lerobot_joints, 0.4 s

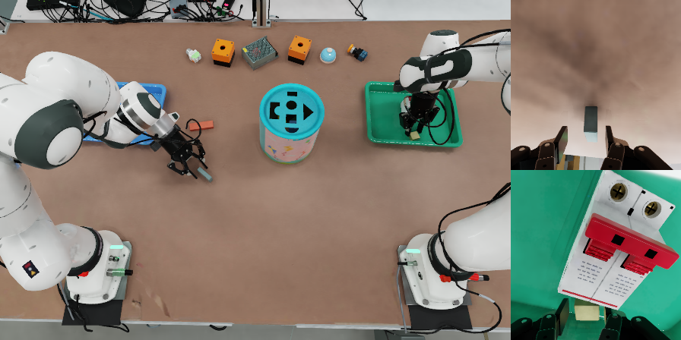R joints 3 25 -3 -124 -5 125 -12, 442 -549 22, -41 -11 -91, 27 -96 0, 45. L joints -49 23 23 -139 -65 116 -21, 277 222 33, -50 -56 -66, 75 -66 -1, 48. Camera -98 3 1024, 36 2 -93, 1 -100 -2
{"right_j1.pos": 2.9, "right_j2.pos": 25.3, "right_j3.pos": -3.1, "right_j4.pos": -123.5, "right_j5.pos": -4.6, "right_j6.pos": 124.6, "right_j7.pos": -11.6, "right_grip.pos": 50, "left_j1.pos": -49.3, "left_j2.pos": 22.9, "left_j3.pos": 22.8, "left_j4.pos": -138.8, "left_j5.pos": -65.1, "left_j6.pos": 116.0, "left_j7.pos": -20.8, "left_grip.pos": 53}

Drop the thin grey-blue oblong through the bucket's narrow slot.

{"right_j1.pos": 2.9, "right_j2.pos": 25.3, "right_j3.pos": -3.2, "right_j4.pos": -123.7, "right_j5.pos": -4.8, "right_j6.pos": 124.7, "right_j7.pos": -10.9, "right_grip.pos": 0, "left_j1.pos": -48.6, "left_j2.pos": 25.6, "left_j3.pos": 22.3, "left_j4.pos": -136.8, "left_j5.pos": -66.1, "left_j6.pos": 114.8, "left_j7.pos": -19.3, "left_grip.pos": 53}
